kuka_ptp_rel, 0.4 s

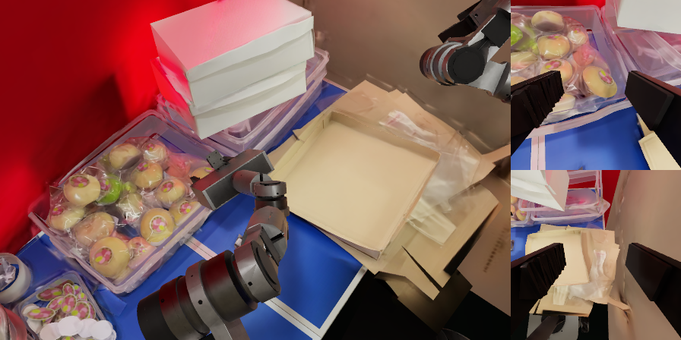R joints -136 -92 -46 -113 95 -128 104, 372 -446 351, 54 -1 -84, -1 -100 1, 72. L joints -55 83 63 -77 -63 28 -117, 633 15 112, 70 -21 -69, -22 -97 8, 72. Camera 190 397 902, 38 -46 -80, -77 -64 0

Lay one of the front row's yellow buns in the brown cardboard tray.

L: PTP_REL {A1 -1.19, A2 1.79, A3 5.56, A4 1.20, A5 0.48, A6 -5.41, A7 -2.84}
